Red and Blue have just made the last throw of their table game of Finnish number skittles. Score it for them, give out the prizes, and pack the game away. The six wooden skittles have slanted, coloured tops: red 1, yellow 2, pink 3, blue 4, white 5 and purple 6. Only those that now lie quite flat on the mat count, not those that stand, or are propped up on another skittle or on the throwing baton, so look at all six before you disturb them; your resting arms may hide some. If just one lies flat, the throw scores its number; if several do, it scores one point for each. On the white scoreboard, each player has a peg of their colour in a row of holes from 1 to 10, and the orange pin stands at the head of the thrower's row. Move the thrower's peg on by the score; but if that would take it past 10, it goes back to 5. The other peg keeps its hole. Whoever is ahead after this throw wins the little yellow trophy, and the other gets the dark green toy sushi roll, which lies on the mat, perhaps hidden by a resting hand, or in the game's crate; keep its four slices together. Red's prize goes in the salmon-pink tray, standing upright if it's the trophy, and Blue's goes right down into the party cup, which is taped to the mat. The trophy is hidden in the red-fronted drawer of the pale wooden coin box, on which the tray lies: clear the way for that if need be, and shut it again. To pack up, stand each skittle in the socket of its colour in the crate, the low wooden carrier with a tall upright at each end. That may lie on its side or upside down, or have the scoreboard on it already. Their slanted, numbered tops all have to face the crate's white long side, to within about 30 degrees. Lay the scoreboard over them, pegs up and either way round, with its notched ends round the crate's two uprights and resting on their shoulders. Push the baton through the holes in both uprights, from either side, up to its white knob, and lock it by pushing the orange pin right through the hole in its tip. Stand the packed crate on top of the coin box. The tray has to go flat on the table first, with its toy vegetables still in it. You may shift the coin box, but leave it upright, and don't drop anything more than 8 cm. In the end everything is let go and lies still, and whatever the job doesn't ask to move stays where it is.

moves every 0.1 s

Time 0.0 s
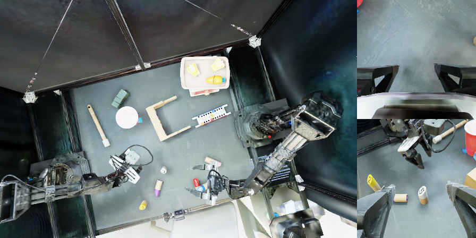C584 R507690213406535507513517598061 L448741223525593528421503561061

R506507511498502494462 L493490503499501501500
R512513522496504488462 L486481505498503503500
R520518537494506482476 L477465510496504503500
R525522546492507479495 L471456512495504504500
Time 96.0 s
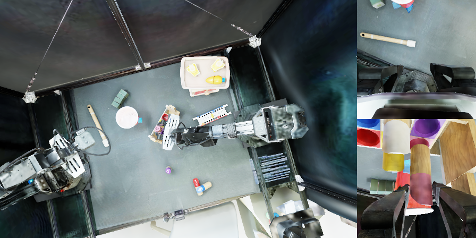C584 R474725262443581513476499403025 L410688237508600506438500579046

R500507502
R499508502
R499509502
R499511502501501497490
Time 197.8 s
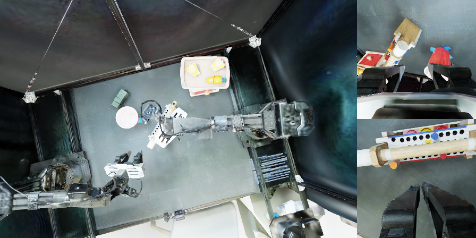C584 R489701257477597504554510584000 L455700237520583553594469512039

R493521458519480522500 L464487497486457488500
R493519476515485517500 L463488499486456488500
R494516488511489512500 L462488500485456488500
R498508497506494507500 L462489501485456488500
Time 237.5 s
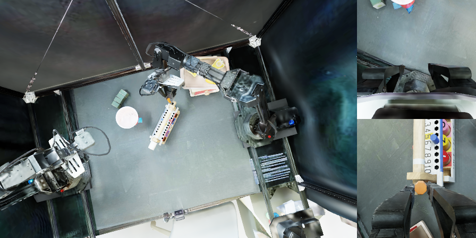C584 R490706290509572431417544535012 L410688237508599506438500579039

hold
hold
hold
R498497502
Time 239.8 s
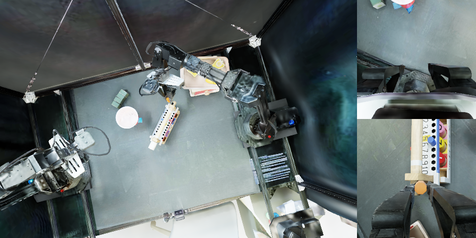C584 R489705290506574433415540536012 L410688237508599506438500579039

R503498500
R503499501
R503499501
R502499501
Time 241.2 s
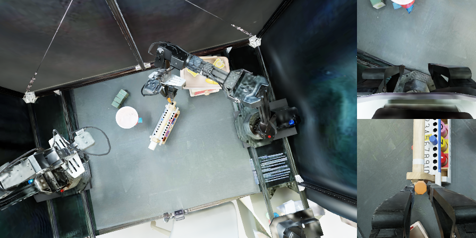C584 R491706290505573432415539535012 L410688237508599506438500579040

R503508498
R503508498499499498490
R503510498499499497490
R503511497499498497490
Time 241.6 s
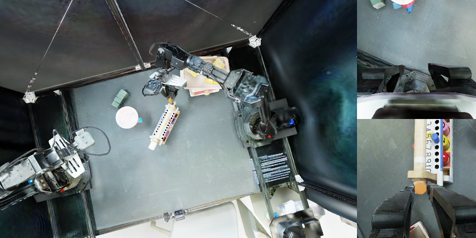C584 R491707290506573432415540535012 L410688237508599506438500579040

R503512498499498497490
R503514497498498497490
R503514497498498497490
R503514497498498497490
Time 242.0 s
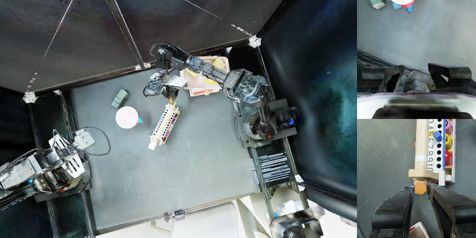C584 R492708290507572431415540533012 L410688237508599506438500579040

R502513497499499497490
R500500500500500500490
R500500500
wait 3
R501501499501499500490
R501501498502500501490
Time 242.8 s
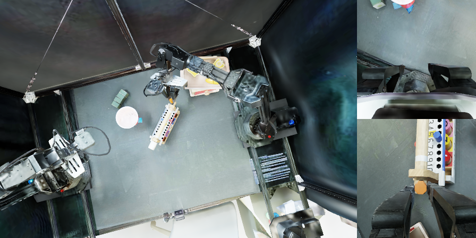C584 R492708290506572431414540533012 L410688237508599506438500579040

R501501499503500502490
R500501499503500503490
R501501498504499504490
R501501498506500505490
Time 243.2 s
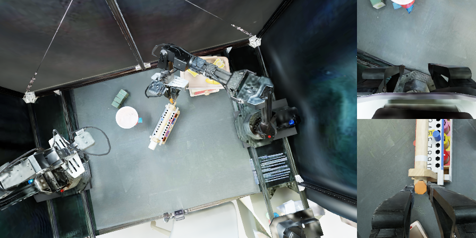C584 R493708290503575434413534535012 L410688237508599506438500579040

R501501498507500505490
R501501498507500506490
R501502498507499506490
R501502498507500506490
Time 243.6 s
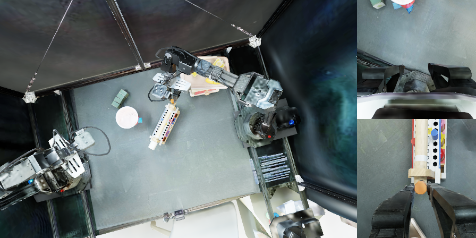C584 R493708290497580441411525537012 L410688237508599506438500579040

R501502497507500506490
R501503497507500506490
R500503497508500506490
R500503497508500506490
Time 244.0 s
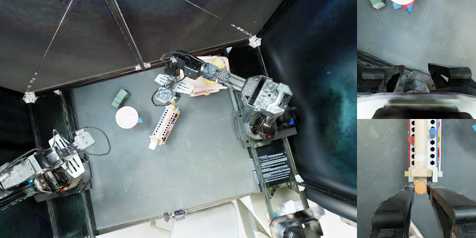C584 R494708289490585448409514540012 L410688237508599506438500579040

R500503497507499506490
R500504497507499506490
R500503497504500503490
R500503498
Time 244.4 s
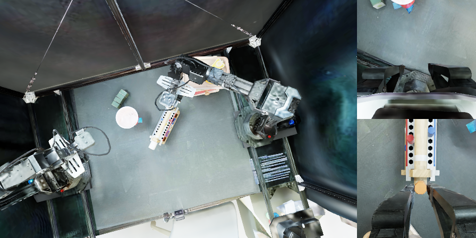C584 R494708289485588454408505540012 L410688237508599506438500579040

R499503498
R499502499
R499502499
R499502498
R499502498
R500502499
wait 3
R500503500
R500504499
R501505500
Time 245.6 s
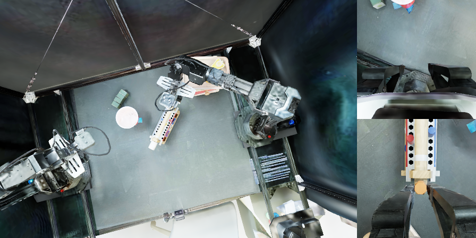C584 R494709288485588455408505540012 L410688237508599506438500579040

R500505501
R501506501
R501506501
R500505502
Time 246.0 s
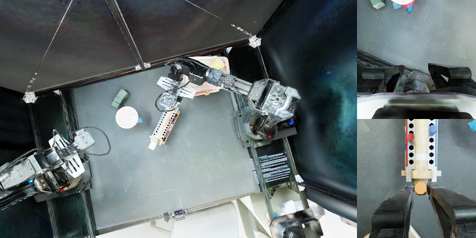C584 R494710288485588455409506540012 L410688237508599506438500579040

R500505502
R501504502
R500502502
R500501502
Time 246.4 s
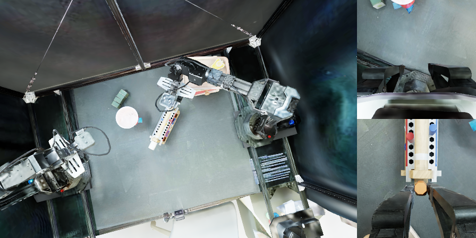C584 R494711288486588454408506540012 L410688237508599506438500579040

R500501502
R500501502
hold
R500501501500500500514
R500501501500500500509
R500501500500500500506
hold
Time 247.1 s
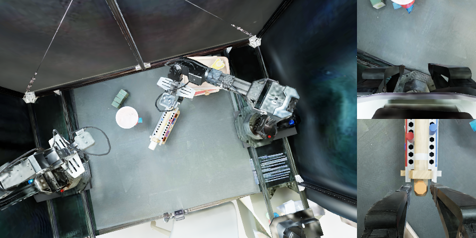C584 R494712288486588454408506540021 L410688237508599506438500579040

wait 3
R502491505502501501500
R503481509503502502500
R505472514504503503500
R504465517504503505500
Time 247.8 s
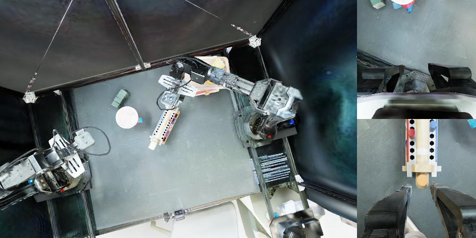C584 R496708291484588456409504541020 L410688237508599506438500579040

R506465519508510504500
R509467518510516503500
R521475515515527501500
R533484513518534499500
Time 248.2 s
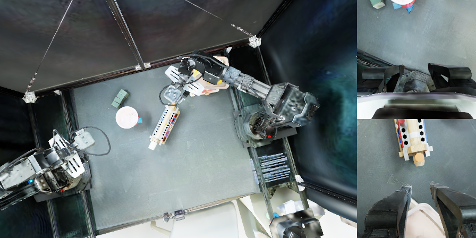C584 R501699296475593473422497562020 L410688237508599506438500579040

R541494511521539497500
R545500508521540497500
R545508506522539497500
R544512507522538497500
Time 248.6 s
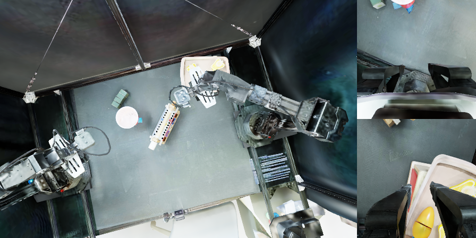C584 R517700299476597509463482591020 L410688237508599506438500579040

R535516508519533497500
R528517509517528497500
R517515510513519497500
R508513508510513498500
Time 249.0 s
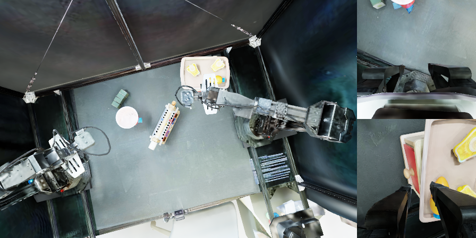C584 R527705301486594532494467594020 L410688237508599506438500579040

R502508506506506499500
R499505504503502499500
R498502503
R498502502
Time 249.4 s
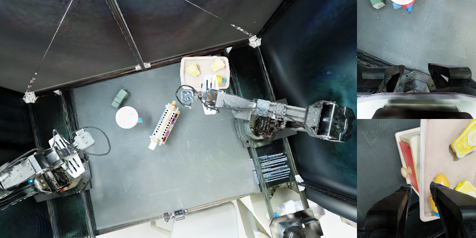C584 R528706302488593535497464593020 L410688237508599506438500579040

R498502502
R498501502
R498501501
R498500500
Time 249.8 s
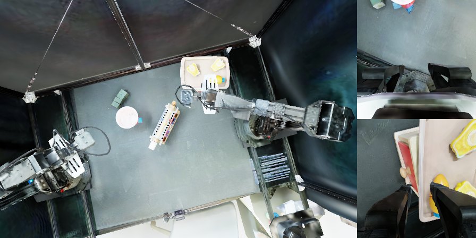C584 R527707302489593536497464593020 L410688237508599506438500579040

hold
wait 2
R505502503501501500500
R511504505
R510511507500502498500
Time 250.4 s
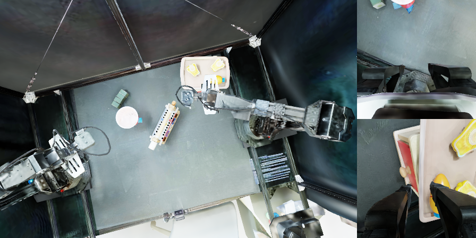C584 R528708303489592536497463593020 L410688237508599506438500579040

R507516509500503497500
R504519511500503496500
R503519509500503496500
R503517508500502496500
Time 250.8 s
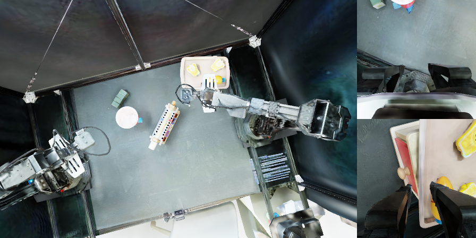C584 R529713305493593537497463593020 L410688237508599506438500579040

R503511505500502497500
R504509505
R504508505
R503509505499501498500
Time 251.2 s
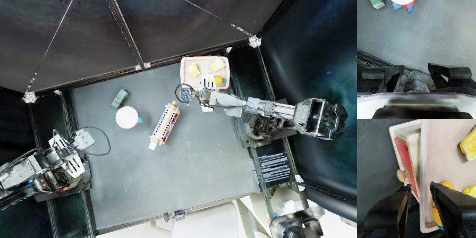C584 R529716306495593537497463593020 L410688237508599506438500579040

R504509505499502497500
R503509505500502497500
R502507505
R502504504
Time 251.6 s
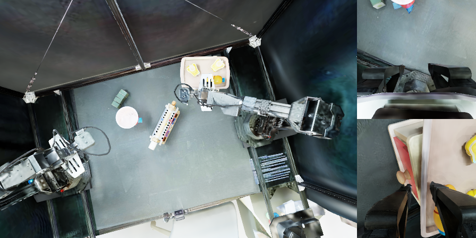C584 R529719307498593537497463593020 L410688237508599506438500579040

R503501503
R503501502
R503501502
R503501502
R502500502
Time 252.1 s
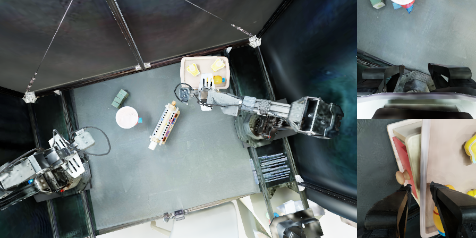C584 R529719308498593537497463593020 L410688237508599506438500579040

R502500501
hold
hold
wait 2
R500499500500500500480
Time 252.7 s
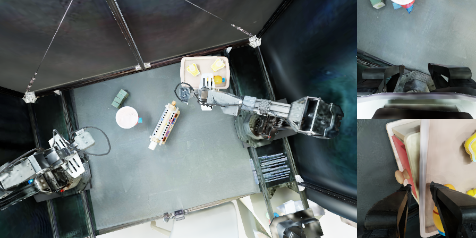C584 R530719308499593537498463593014 L410688237508599506438500579040

R500500500500500500480
R500500500500500500492
R500500500499500500495
R500500500499500500495
R500500500500500500495
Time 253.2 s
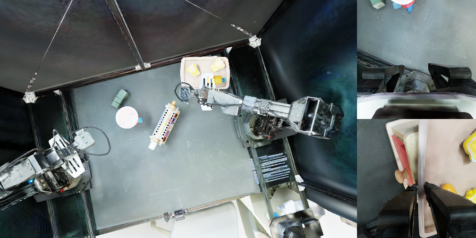C584 R530719308499593537498463593006 L410688237508599506438500579040

R500492500
R500483500
R498473499500498501495
R496466499501495502495
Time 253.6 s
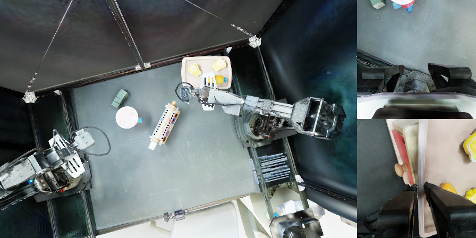C584 R531715307500593536496464593006 L410688237508599506438500579040

R495461489501490502495
R495458478501485502495
R494462468500483502495
R494469462500482502495
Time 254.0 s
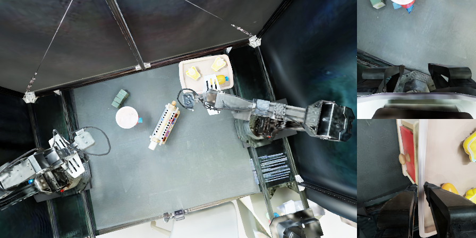C584 R531704300495593535482464592006 L410688237508599506438500579040

R494478469500486502495
R495482468501486502495
R495484464500485502495
R495487466500486502495
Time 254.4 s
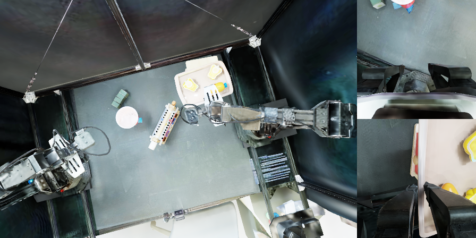C584 R531699289489593534467464588006 L410688237508599506438500579040

R496491464500486502495
R497493462500486502495
R497495464500487501495
R499500463501486500495
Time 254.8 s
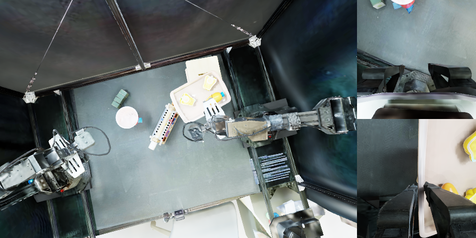C584 R530698277483593531454464581006 L410688237508599506438500579040

R499503461501486500495
R499503464500487501495
R500505464500487501495
R499508463500487501495
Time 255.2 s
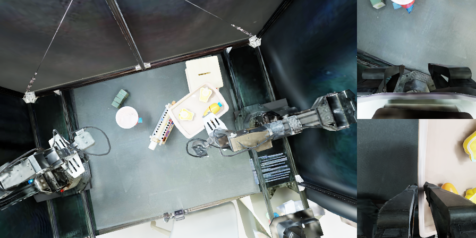C584 R530699265478593528443464574006 L410688237508599506438500579040

R499508465500488500495
R499511464501487500495
R499513463501487500495
R499513466501488500495
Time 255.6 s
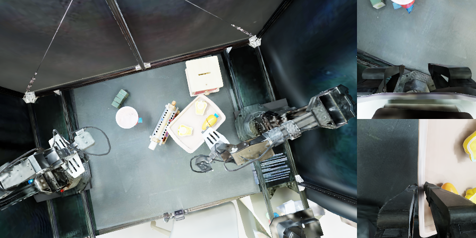C584 R530703252474593525433464565006 L410688237508599506438500579040

R499514465500488500495
R499517464500488500495
R500516467501488500495
R500518466501488500495
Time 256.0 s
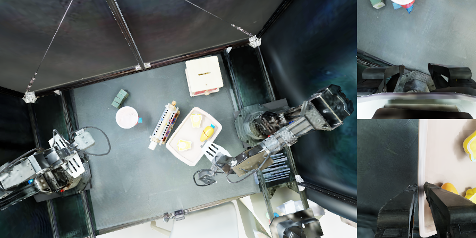C584 R530708241471593521425464555006 L410688237508599506438500579040

R499520465500487501495
R500519469500488501495
R500521469500488500495
R500523468501488500495
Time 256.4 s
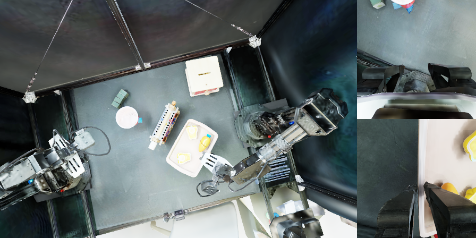C584 R530715231469593517418464545006 L410688237508599506438500579040

R500522471501489500495
R501524470500488501495
R501527470500488501495
R501524473500489501495
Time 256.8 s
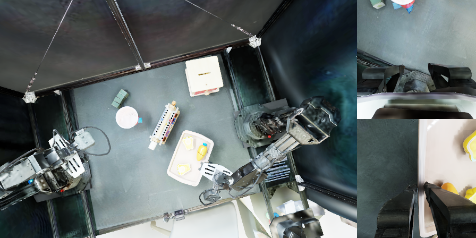C584 R530723222466593513413464534006 L410688237508599506438500579040

R501526474500489500495
R501528476500489500495
R501527478500489500495
R501517485500492501495
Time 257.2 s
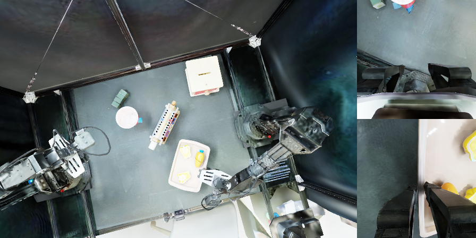C584 R530732214465593509410464524006 L410688237508599506438500579040

R501515489500494501495
R501515492500495500495
R502516492500494500495
R502513493500494500495
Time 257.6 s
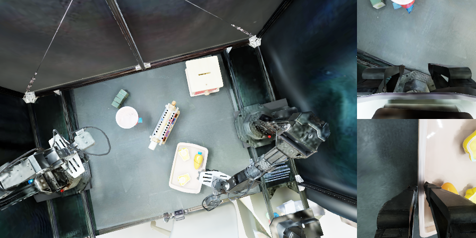C584 R530737212465593507409464519006 L410688237508599506438500579040

R502510493500495501495
R502509494500496501495
R502509495500496500495
R502508495500496500495
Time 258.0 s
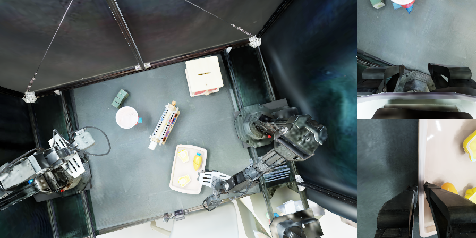C584 R530740211465593506408464516006 L410688237508599506438500579040

R502508495500496500495
R502506496500497500495
R502503497
R502501498
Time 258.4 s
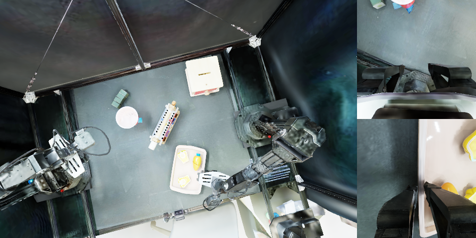C584 R530742211465593505408464515006 L410688237508599506438500579040

R502501498
R502500498
R502500498
R502500498
R501500498
hold
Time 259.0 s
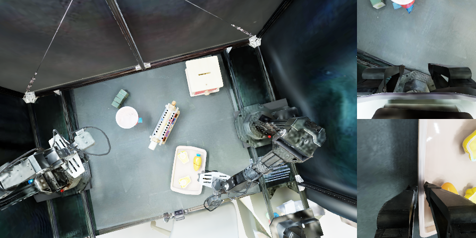C584 R530742210464593505408464513006 L410688237508599506438500579040

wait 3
R500502499
R500505498501499501495
R501508497
R501507497
R501507499
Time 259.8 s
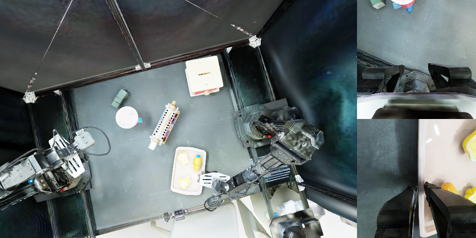C584 R530744209464593505408463512006 L410688237508599506438500579040

R500507500
R500508501
R501507501
R501504501
